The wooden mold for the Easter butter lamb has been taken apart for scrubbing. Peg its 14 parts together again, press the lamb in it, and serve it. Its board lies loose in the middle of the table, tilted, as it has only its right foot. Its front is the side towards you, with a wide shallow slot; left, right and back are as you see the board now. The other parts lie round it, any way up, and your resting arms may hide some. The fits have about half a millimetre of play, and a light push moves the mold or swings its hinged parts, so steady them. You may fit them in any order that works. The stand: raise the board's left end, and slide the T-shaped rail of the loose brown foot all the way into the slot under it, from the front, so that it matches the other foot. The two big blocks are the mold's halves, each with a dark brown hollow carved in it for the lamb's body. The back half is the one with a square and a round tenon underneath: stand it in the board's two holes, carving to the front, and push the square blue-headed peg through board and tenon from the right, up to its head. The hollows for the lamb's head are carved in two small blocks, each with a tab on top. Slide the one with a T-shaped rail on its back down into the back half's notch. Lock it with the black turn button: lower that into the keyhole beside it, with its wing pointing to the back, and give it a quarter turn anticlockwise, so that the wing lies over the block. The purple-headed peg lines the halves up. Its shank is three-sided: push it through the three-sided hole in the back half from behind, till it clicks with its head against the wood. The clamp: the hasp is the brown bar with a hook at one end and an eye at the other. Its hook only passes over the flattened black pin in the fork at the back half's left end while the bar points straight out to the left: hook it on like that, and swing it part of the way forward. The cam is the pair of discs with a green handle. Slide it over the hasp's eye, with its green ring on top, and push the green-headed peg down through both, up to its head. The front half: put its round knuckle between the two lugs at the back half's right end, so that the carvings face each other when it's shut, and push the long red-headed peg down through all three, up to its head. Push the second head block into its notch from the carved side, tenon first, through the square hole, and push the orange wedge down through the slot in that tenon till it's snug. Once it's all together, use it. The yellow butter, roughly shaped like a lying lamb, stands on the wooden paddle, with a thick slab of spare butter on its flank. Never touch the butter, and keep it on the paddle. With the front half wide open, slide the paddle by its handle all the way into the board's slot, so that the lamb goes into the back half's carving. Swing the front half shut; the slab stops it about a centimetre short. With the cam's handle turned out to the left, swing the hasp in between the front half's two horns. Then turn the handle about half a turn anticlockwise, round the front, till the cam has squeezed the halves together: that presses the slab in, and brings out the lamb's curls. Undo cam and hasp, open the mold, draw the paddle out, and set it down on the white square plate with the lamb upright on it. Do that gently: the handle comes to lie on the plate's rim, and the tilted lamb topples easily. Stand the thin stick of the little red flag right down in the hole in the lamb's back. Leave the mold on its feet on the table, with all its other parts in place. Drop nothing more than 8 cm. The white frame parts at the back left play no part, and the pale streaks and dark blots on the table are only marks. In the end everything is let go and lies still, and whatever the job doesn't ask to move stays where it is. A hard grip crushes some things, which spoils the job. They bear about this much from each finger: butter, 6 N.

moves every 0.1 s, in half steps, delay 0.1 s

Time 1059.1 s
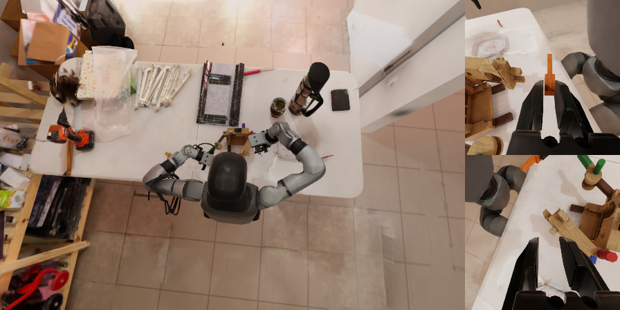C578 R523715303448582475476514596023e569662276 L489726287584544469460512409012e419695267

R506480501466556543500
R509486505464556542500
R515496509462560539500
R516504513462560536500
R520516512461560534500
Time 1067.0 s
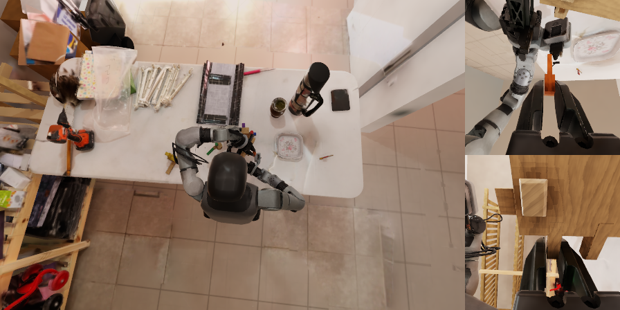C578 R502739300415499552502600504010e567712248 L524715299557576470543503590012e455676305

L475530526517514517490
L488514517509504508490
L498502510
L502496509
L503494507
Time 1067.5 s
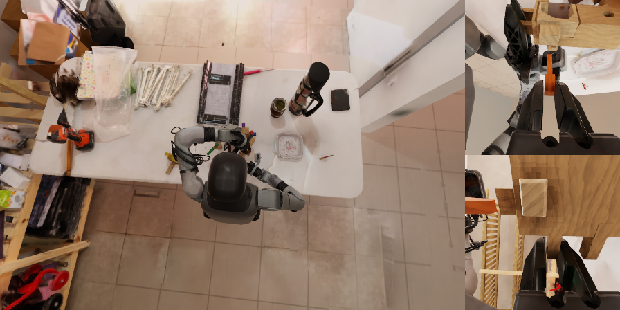C578 R502739300415499552502600505010e567712248 L519722302543586474553499585012e458666304

L503494507
L502496506
L502496506
L501498504
hold
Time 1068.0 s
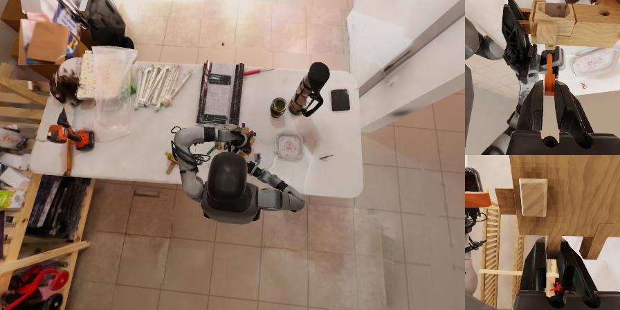C578 R502739300415499552502600505010e567712248 L519721303543587476553497585012e458666303

hold
hold
L497506500500506500490
L494512499500510503490
L496510501500508503490
L497506500
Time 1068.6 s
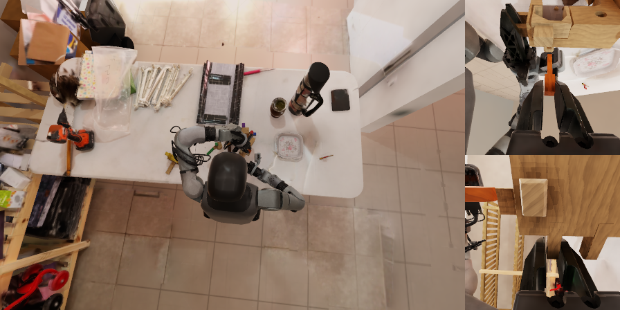C578 R502739300415499552502600505010e567712248 L519722303543587475555496583012e458665303

hold
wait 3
L500502497
L502502496500500503490
L500504497
L499506498e511482494
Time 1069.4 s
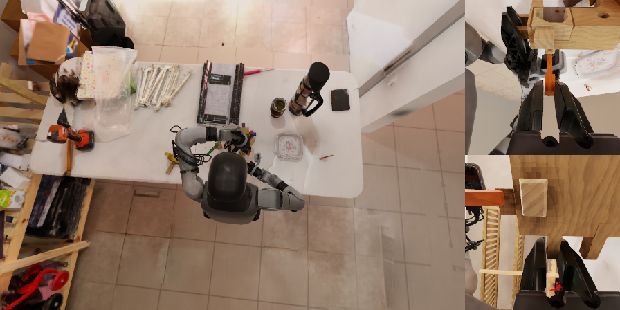C578 R502739300415499552502600505010e567712248 L519723303541588474557497582012e459664303

Re488512482 L498508501e509480492
Re485514479 L500508500
L499512498
L500508500
L500510500e512486496
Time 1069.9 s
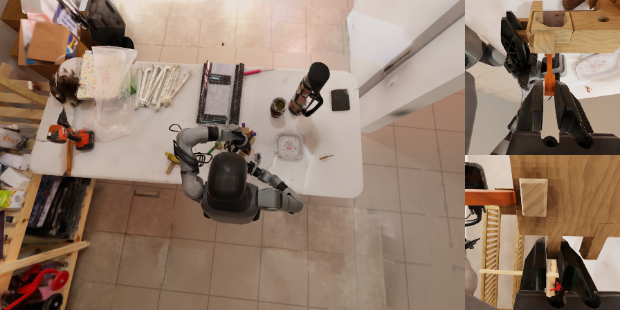C578 R502739300415499552502600505010e565714245 L519724303540588475558497582012e461662302

L500510500e515484493
Re485512484 L500510503
Re483512483 L498512504
L500510503
L498510501e512490496
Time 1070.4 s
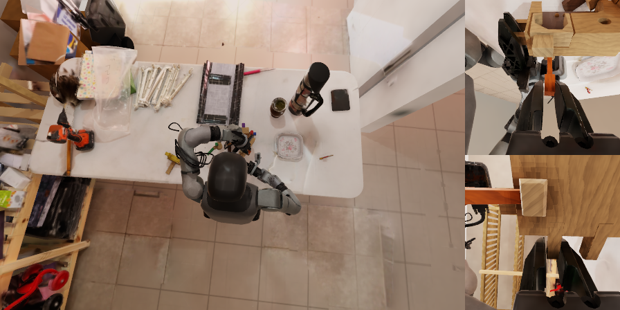C578 R502739300415499553502600505010e564715244 L519726303540588475558497581012e463660302

L498510501e515486493
L498508501
L498510501
Re487510487 L498510501
Re484510487 L498510501
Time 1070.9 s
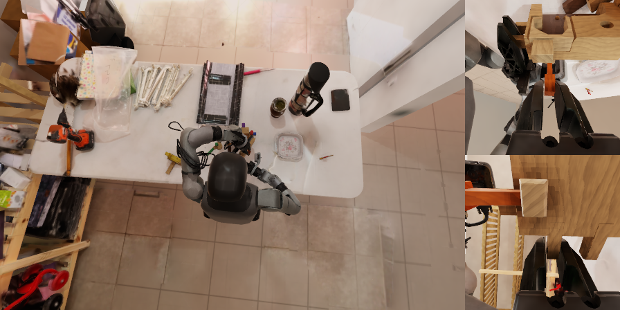C578 R502739300415499552502600505010e563715243 L519727303540588475558497581012e466659301

L498512501e513494497
L500510500e516492495
L498508501
L498508501
L500510500
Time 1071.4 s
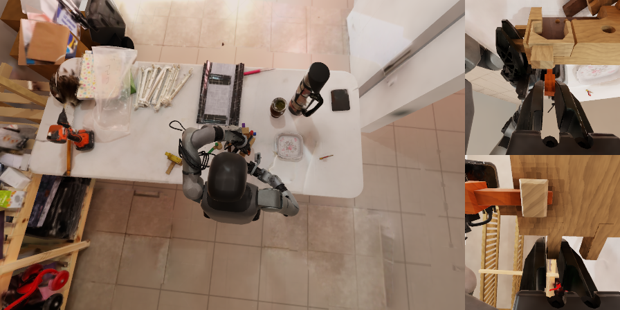C578 R502739300415499552502600505010e562716242 L519729303540588475558497581012e467658300

L500512500
Re488508492 L500510500
Re488508492 L500508500
L500510500
L502512499
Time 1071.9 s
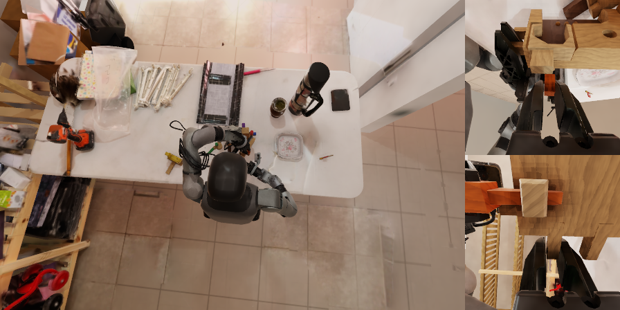C578 R502739300415499552502600505010e560717241 L519730304540588475557498582012e468659301

L502512499
L502508499
R499498498 L502508499
R499496498 L502510499
R499492498 L502514499
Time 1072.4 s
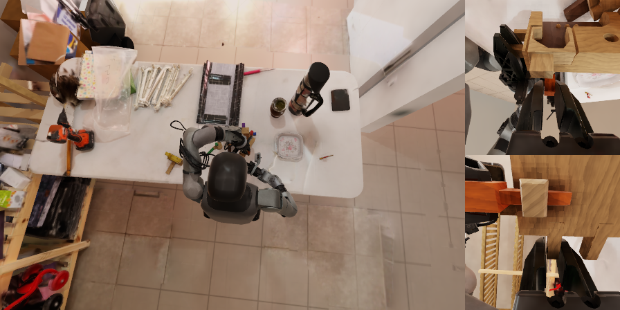C578 R502739300415500552502600505010e560717241 L519731304540588475557498582012e468660301

R499490498 L502516499
R500500500500500500490 L500500500
R500500500 L500500500
hold
hold
